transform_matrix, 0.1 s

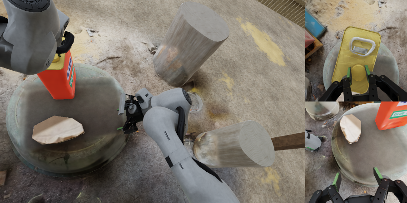R 505 99 386, -15 57 -81, 97 26 0, 88. L 657 425 502, 31 27 -91, 65 -76 0, 40. Camera 292 112 1028, 48 -21 -85, 16 -93 32
right matrix: -0.205 0.967 -0.154 0.505 0.780 0.257 0.571 0.099 0.591 -0.003 -0.806 0.386; gripper: 0.088
left matrix: 0.691 0.654 0.307 0.657 0.597 -0.756 0.267 0.425 0.407 -0.001 -0.914 0.502; gripper: 0.040

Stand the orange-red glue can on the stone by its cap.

right matrix: -0.205 0.967 -0.154 0.505 0.779 0.256 0.572 0.099 0.593 -0.003 -0.806 0.385
left matrix: 0.691 0.654 0.307 0.658 0.597 -0.756 0.267 0.425 0.407 -0.001 -0.914 0.507; gripper: 0.025
